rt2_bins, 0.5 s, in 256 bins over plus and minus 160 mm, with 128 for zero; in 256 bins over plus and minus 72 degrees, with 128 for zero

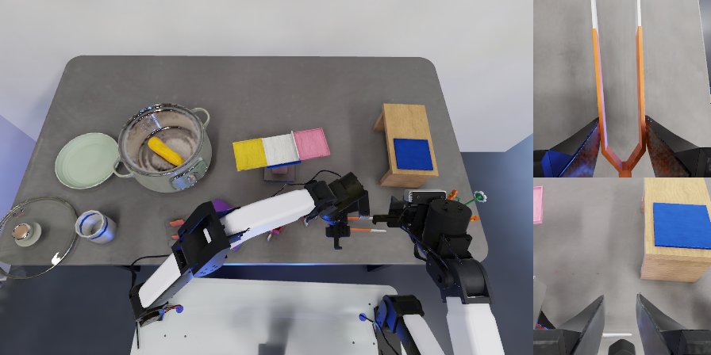R 247 -287 201, 77 3 -64, 4 -100 0, 24. L 229 -187 58, 1 -42 -91, -100 2 -1, 33. Camera -2 10 855, 41 1 -91, 4 -100 0

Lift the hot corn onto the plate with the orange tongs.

0 128 128 128 128 128 128 184 129 120 99 128 128 127 68
